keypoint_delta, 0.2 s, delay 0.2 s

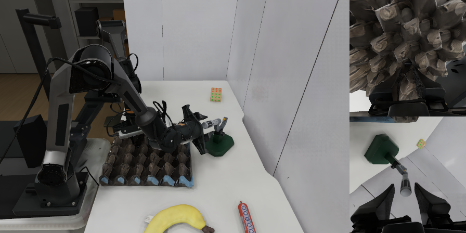R 109 449 612, 64 31 70, -36 -68 63, 48. L -145 553 665, 0 100 1, -91 1 -41, 27. Camera 598, 0 56 83, 100 0 0

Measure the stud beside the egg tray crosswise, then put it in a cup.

R468486467502501500498494504 L541438591504500498497500494
